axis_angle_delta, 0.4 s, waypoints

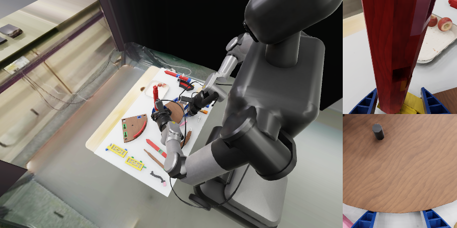R 284 -82 16, 47 18 -86, 34 -94 -1, 47. L 448 -22 43, 66 -62 -43, -66 -75 8, 49. Camera 104 436 910, 24 -45 -86, -88 -47 0

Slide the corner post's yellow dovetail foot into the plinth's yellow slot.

right position: -0.5 -0.3 0.7; rotation: 0.31 -0.95 0.06 0.8; gripper: 4.6
left position: 1.3 0.2 -0.4; rotation: -0.66 0.74 -0.11 2.1; gripper: 4.6
